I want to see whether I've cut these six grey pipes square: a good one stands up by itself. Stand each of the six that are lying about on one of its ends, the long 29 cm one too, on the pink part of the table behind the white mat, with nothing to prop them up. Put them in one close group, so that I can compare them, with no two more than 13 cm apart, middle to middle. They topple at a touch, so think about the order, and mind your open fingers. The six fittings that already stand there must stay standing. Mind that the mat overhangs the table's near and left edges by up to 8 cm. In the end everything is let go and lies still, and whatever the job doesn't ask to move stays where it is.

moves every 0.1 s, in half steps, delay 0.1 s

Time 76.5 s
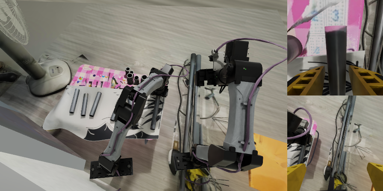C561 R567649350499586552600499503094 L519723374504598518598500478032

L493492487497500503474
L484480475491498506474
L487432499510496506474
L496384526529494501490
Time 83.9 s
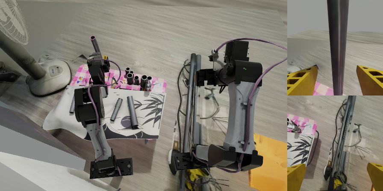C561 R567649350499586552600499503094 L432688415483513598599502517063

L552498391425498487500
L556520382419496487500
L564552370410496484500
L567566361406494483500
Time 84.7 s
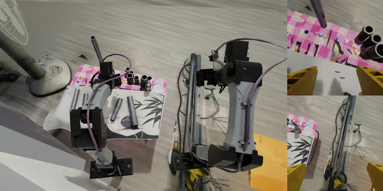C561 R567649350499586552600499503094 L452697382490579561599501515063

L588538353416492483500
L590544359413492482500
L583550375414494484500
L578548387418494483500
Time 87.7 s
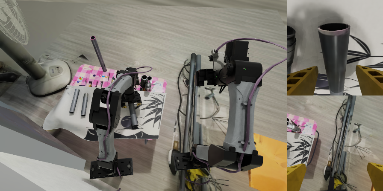C561 R567649350499586552600499503094 L479722352503599487598499519056

L500522498500500500488
L500510498502500500460
L500508498502500500460
L491490490496500501468
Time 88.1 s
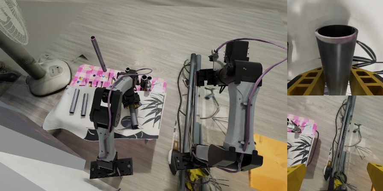C561 R567649350499586552600499503094 L479724352503599488598499519034

L486472483493502504467
L470436538520502507467
L457404597554504512490
L438366628588504514490
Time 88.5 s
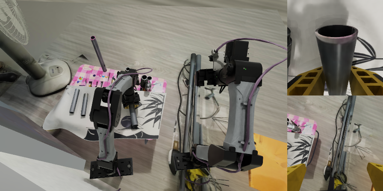C561 R567649350499586552600499503094 L479720355502600491598499518034

L419336636609504517490
L402322634620506519490
L393328630621506523490
L383342631619506525490
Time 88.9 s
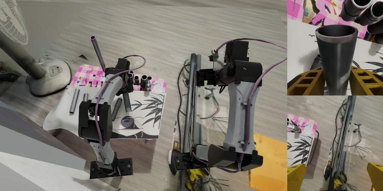C561 R567649350499586552600499503094 L467697372498591541599495516034

L378344634621506525490
L371352633620506527490
L369352632620506527490
L372374629613506526490
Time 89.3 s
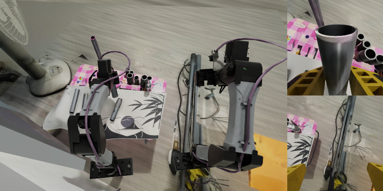C561 R567649350499586552600499503094 L446686388490563577599497516034

L376398628605506528490
L387458620586506525490
L397498605569504521490
L419504583556504518490
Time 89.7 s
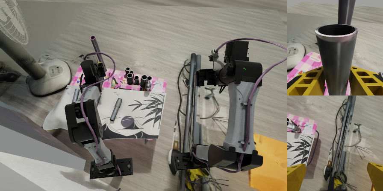C561 R567649350499586552600499503094 L426689406485535593599498516034

L435484573549504517490
L456450558545504516490
L467452541536502514490
L478454522528502512490
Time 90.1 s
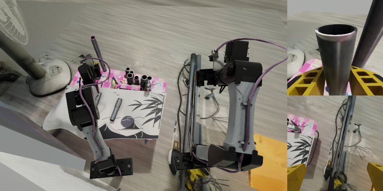C561 R567649350499586552600499503094 L419696415485526596599498516034

L484452512523500511490
L487454505521500509490
L487454505521500509490
L487454505519500510490
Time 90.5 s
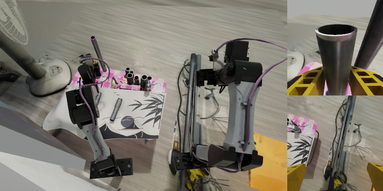C561 R567649350499586552600499503094 L418696416485523596599499515034

L487456505519500510490
L487460505516500508490
L491466504514500507490
L495474503512500505490
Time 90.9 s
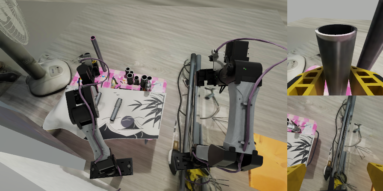C561 R567649350499586552600499503094 L417692417485517597599500515034

L500482502507500504490
L500492502
hold
hold
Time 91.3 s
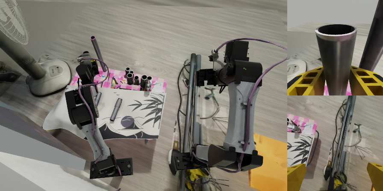C561 R567649350499586552600499503094 L416690417485513598599502515034

L502504500
L500504500
L502504500
L502504500
L500504500
L500504500
L500504500
L500504500
L501510504
L500516508
L498522511
L496524511
L498520509
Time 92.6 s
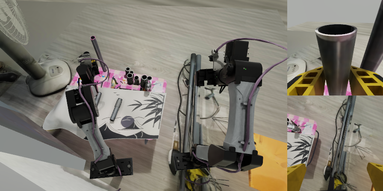C561 R567649350499586552600499503094 L416693418485515598599502515034

L498512507
L497504505
L499498502506500501490
L499498502506500501519
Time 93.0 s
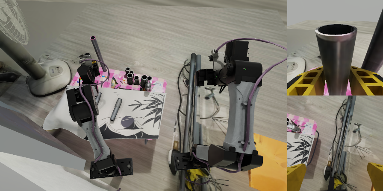C561 R567649350499586552600499503094 L416696419485515598599502515034

L500498500504500501519
L500498500504500499517
hold
hold
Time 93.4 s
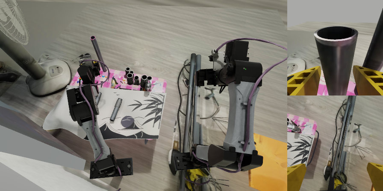C561 R567649350499586552600499503094 L416695419485514598599502515051

hold
L505510486496500499500
L509518475493502498500
L515556433461506493500
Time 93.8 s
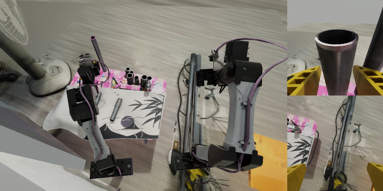C561 R567649350499586552600499503094 L416696419485514598599502515051

L518584395433508487500
L511556380421510488500
L499514383420512490500
L489502383420514492500
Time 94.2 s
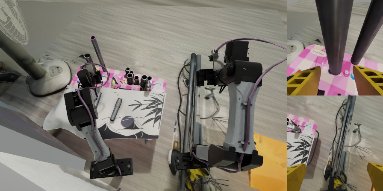C561 R567649350499586552600499503094 L417706405489544589599501512051

L490510379416516491500
L485522368409518489500
L484530354405518488500
L477528343400518487500
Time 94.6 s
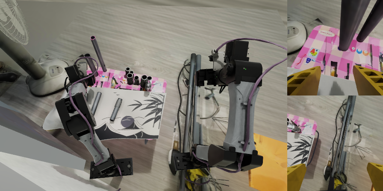C561 R567649350499586552600499503094 L410704392493573568600502507051

L471530336398518487500
L462542342394518486500
L459554343392516487500
L466554366402514486500
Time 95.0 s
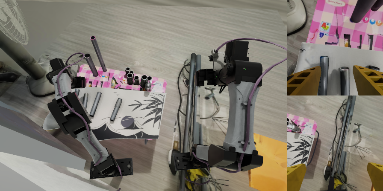C561 R567649350499586552600499503094 L401703380496591541600503502051

L473540387417512487500
L488524414436510491500
L495514435451508491500
L502508446463506492500
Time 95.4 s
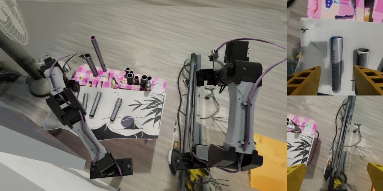C561 R567649350499586552600499503094 L392710372498599510600502497051

L504504458472504494500
L509504459478502493500
L511502460482502492500
L514502462484502494500
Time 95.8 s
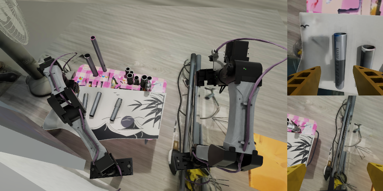C561 R567649350499586552600499503094 L391710371498600505600502495051

L512502464484502494500
L512502464484500494500
L512502464484500494500
L511500469486500493500
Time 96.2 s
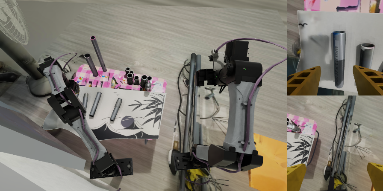C561 R567649350499586552600499503094 L391710370500600502600501495051

L509500475490500494500
L505500485495500497500
L502500493
hold
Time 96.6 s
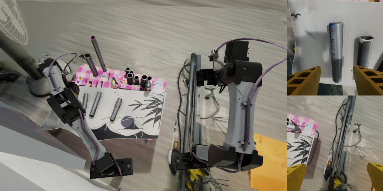C561 R567649350499586552600499503094 L392710367501600499600498495051

hold
hold
hold
L500496502
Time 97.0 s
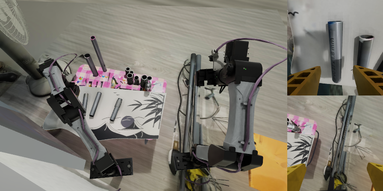C561 R567649350499586552600499503094 L392711366502600497600498495051

L499494504
L499492506
L498492507
L497492505
L487510515508500506500
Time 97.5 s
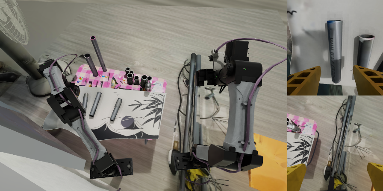C561 R567649350499586552600499503094 L392711366502600497600497495051

L477528526515502511500
L485556514510502506500
L495568503505500503500
L496550501502500501500
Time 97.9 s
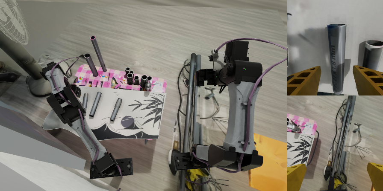C561 R567649350499586552600499503094 L392720366502600498600498494051

L496534501
L493514504503500503486
L494508501502500501486
L495498503502500501491
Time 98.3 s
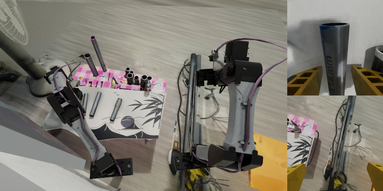C561 R567649350499586552600499503094 L392725366502600498600498494042

L496498501
L496498501
hold
L498498499500500500463
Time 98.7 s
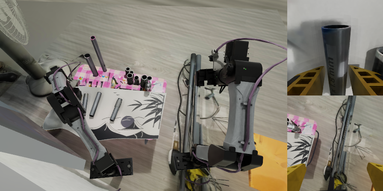C561 R567649350499586552600499503094 L392725366501600499600499494038

L498498499500498500463
L498498499500498500475
L498498499500500500475
L500498500500500500475
L506484507502498500490
L511470514505498497490
L518430557536496504490
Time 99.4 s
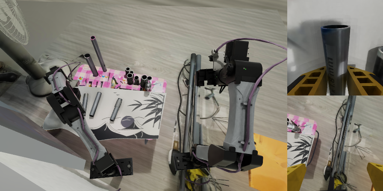C561 R567649350499586552600499503094 L392725366501600499600499494026

L527394603566494509490
L548366616591492511490
L569348623606492512490
L589348623613492510490
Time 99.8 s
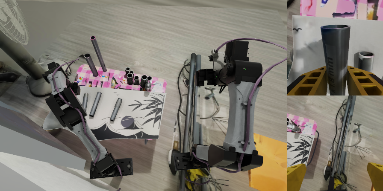C561 R567649350499586552600499503094 L397710374495596528600506499026

L594348626617492509490
L597352629621490508490
L599350629623490508490
L600356626623490506490
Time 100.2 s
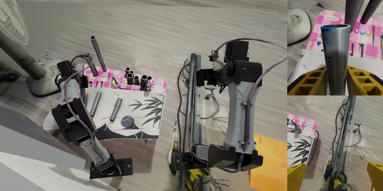C561 R567649350499586552600499503094 L414695387489572569599509507026

L597358621623490506490
L589380614616490505490
L585400607612488504490
L576460603593490501490
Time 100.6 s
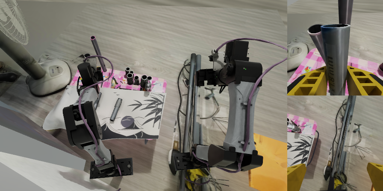C561 R567649350499586552600499503094 L431684403487532594599508511026

L571522592571492497490
L556550571552494496490
L541542560543494498490
L526504547539496499490
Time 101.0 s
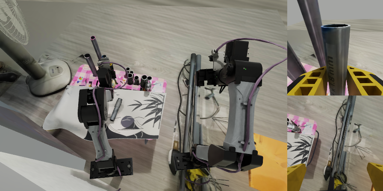C561 R567649350499586552600499503094 L442700415486516598599505514026

L519480539535498500490
L514468523529498499490
L512472516522500499490
L513480509518500498490
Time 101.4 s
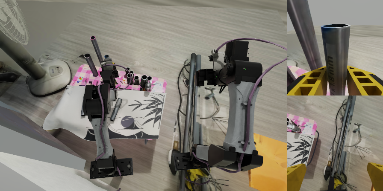C561 R567649350499586552600499503094 L443699419484507598599504516027

L514488507514502497490
L514492507512502497490
L514494507512502497490
L512496505510502500490
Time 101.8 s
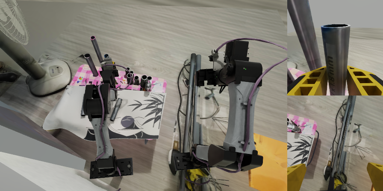C561 R567649350499586552600499503094 L443699420484504599599503516027

L509492504508502500490
L502490501
L499490502
L498496500
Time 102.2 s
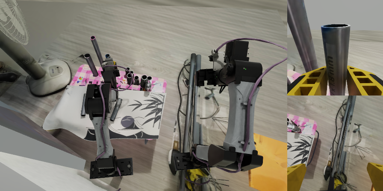C561 R567649350499586552600499503094 L445697421485500599599503515027

hold
L500506498
L500506500
L500506498
L500506498
L500506498
L500506500
L500506500
L500506500
L499512504
L498518509
L496524511
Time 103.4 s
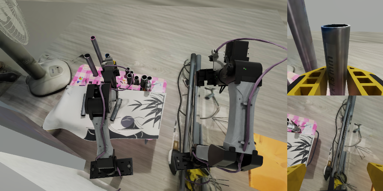C561 R567649350499586552600499503094 L445698421485500599599503515027

L497522513
L497516513
L499510513
L500504508
